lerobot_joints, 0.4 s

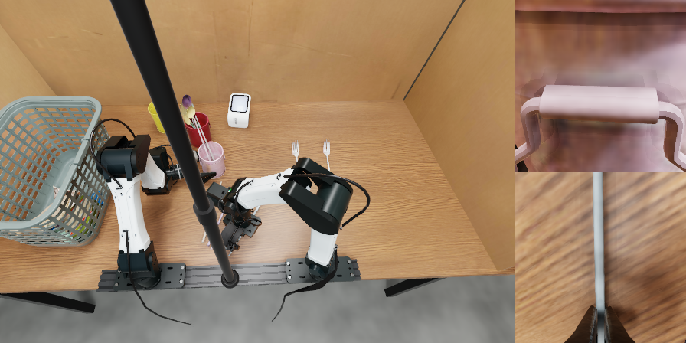R joints 59 99 50 -42 0 -89, 136 -23 13, -1 -1 -100, 53 85 -1, 4. L joints 1 133 45 62 70 25, 390 99 35, 32 -93 -14, -94 -33 2, 88. Camera -181 -49 852, 55 -3 -84, -4 -100 1
{"right_j1.pos": 59.3, "right_j2.pos": 98.9, "right_j3.pos": 50.2, "right_j4.pos": -41.9, "right_j5.pos": 0.0, "right_j6.pos": -89.4, "right_grip.pos": 5, "left_j1.pos": 0.7, "left_j2.pos": 132.6, "left_j3.pos": 45.2, "left_j4.pos": 61.8, "left_j5.pos": 70.0, "left_j6.pos": 25.0, "left_grip.pos": 94}

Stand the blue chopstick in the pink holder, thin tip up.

{"right_j1.pos": 59.5, "right_j2.pos": 91.3, "right_j3.pos": 60.1, "right_j4.pos": -59.4, "right_j5.pos": 0.1, "right_j6.pos": -89.2, "right_grip.pos": 0, "left_j1.pos": 0.7, "left_j2.pos": 132.6, "left_j3.pos": 45.2, "left_j4.pos": 61.8, "left_j5.pos": 70.0, "left_j6.pos": 25.0, "left_grip.pos": 87}
